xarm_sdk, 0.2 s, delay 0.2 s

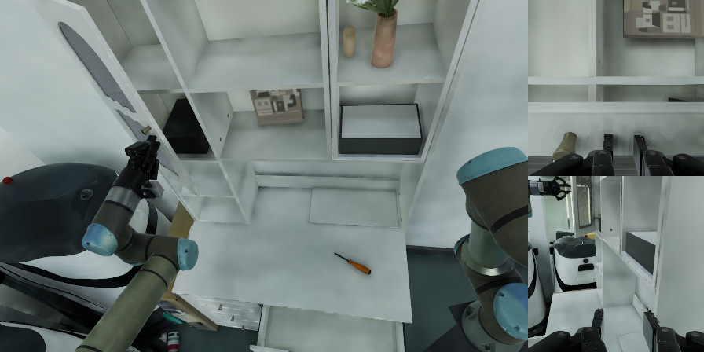R 261 -542 588, 53 81 -27, 84 -55 0, 40. L 551 363 777, 92 -38 0, 0 0 -100, 22. Camera -129 45 1388, 61 5 -79, -16 -97 -18
right.set_servo_cartesian([261.2, -542.3, 588.0, 179.9, -74.6, 56.8])
right.set_gripper_position(385)
left.set_servo_cartesian([550.8, 363.2, 776.9, -90.1, 0.2, -112.4])
left.set_gripper_position(209)

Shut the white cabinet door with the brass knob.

right.set_servo_cartesian([261.1, -542.3, 588.1, 179.9, -74.6, 56.9])
right.set_gripper_position(389)
left.set_servo_cartesian([569.4, 342.5, 778.1, -90.1, 0.2, -111.9])
